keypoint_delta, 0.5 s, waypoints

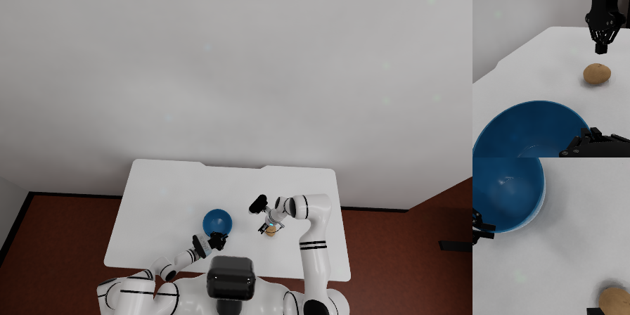R 130 1206 296, -17 99 -2, 67 13 73, 0. L -49 1235 266, 66 55 51, 51 16 -84, 5. Camera 1320, 0 87 49, 100 0 0

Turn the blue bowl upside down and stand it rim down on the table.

R500500500 L502485520485501519503485508
